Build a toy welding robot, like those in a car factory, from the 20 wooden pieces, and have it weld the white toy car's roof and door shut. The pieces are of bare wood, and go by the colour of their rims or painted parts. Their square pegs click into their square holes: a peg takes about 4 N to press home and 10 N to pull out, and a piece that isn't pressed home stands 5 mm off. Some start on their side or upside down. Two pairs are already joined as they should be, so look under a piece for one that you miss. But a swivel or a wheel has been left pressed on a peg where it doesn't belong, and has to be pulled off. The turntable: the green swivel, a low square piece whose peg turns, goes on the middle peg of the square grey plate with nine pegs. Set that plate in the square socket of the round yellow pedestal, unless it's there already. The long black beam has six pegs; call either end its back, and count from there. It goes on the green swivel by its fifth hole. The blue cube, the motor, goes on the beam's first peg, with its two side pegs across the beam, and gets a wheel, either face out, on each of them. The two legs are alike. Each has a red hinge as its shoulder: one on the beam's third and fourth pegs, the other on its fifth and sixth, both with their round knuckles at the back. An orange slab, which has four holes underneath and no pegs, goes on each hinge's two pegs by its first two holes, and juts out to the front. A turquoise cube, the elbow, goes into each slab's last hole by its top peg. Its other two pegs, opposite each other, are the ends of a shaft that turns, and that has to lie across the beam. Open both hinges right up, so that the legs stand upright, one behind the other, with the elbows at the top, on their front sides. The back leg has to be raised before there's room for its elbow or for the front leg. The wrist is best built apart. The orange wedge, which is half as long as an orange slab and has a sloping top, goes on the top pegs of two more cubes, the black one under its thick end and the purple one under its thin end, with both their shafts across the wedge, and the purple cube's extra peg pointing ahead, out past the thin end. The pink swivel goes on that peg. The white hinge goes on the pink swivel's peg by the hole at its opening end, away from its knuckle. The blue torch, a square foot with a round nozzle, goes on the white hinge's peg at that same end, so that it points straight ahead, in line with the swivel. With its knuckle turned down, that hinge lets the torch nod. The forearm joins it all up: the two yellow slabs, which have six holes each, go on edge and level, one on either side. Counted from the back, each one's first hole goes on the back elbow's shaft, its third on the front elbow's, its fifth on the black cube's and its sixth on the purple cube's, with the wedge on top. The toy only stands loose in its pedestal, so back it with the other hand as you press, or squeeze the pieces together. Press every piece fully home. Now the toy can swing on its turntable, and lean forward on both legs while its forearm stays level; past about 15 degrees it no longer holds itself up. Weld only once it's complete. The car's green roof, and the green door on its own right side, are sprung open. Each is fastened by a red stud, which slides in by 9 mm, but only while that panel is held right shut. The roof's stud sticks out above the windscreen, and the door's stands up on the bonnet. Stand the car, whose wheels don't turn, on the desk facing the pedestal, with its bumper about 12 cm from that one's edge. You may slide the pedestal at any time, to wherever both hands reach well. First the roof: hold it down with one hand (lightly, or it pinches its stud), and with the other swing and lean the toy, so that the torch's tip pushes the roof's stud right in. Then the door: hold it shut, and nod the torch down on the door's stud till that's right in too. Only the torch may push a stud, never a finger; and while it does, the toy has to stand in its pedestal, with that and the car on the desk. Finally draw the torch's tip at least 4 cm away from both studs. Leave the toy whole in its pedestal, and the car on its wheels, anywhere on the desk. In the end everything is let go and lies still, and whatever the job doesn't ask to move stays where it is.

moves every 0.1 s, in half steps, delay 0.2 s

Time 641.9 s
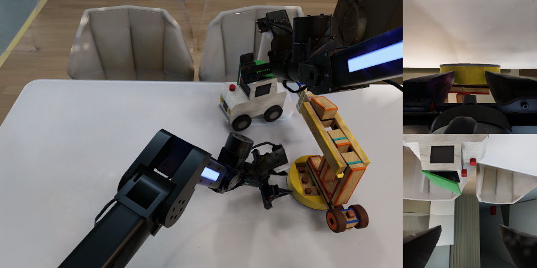C549 R532606402470550581406499466079 L556673358590544504495500600051

L500496502
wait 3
R494516501 L484496500
R486532502 L468494500
R469550502 L452498498
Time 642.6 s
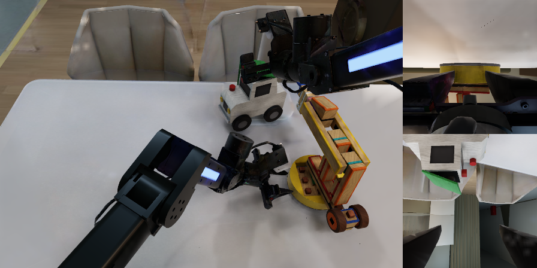C549 R532606402470550581406499466079 L556673358590543504495500600051

R458558500 L440512494495498505500
R458554500 L442514494495498505500
R466556499 L437506490495496505500
R472560500 L430500483495494505500
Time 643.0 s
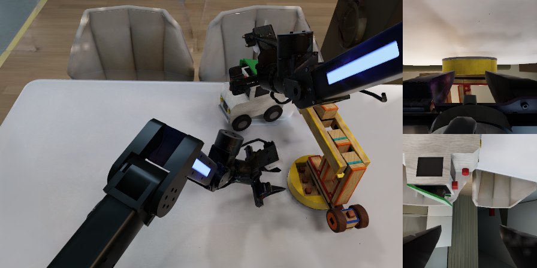C549 R527614402469550581407499464079 L550669358591541505496498600051

R472562498 L426498482493494505500
R484566496 L424498480493492505500
R497568496 L418498477491490507500
R505570493 L420496477493490507500
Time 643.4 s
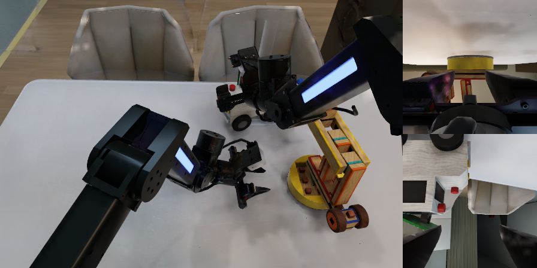C549 R520628402469550581407499464079 L538666356590542507493499600051

R515570492502502500505 L423494476493490505500
R525570493502502500505 L421494473491490505500
R529568494 L421496471491490505500
R529566494 L423494472491490507500
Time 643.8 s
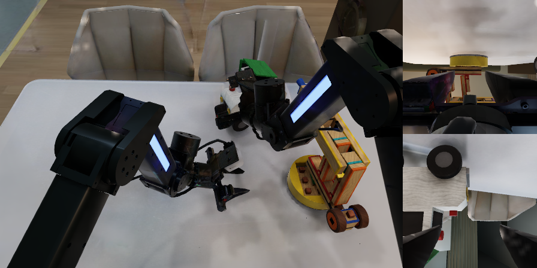C549 R520640400469550581406499465080 L526663353589544512487500599051

R531564496 L421494471491488507500
R534564499 L421494471491490505500
R527554506 L421494469491490505500
R521544511 L422494467489490505500
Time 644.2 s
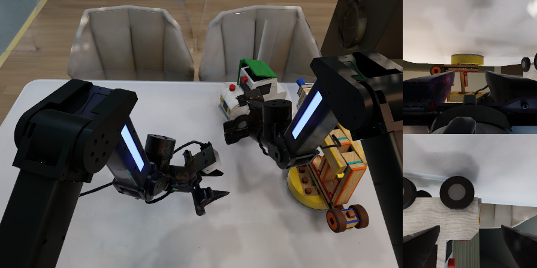C549 R527655400470550581406499466083 L511659349587546517480502598051

R517540512 L424492466489490507500
R508530513 L424494464489490507500
R498522514 L422494461489490505500
R492514515 L424496462487490504500
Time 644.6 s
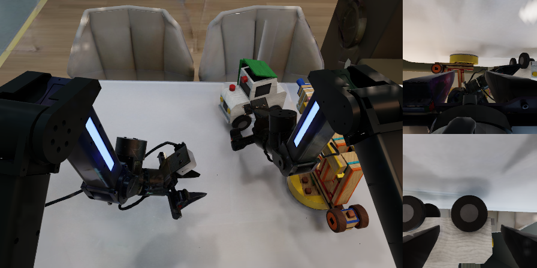C549 R532664402470549582406499466083 L497654346585548522473503596051

R493514505 L424494462487490504500
R497512496 L425492460487490504500
R497508494 L427492458487492504500
R497508494 L429494458487492504500
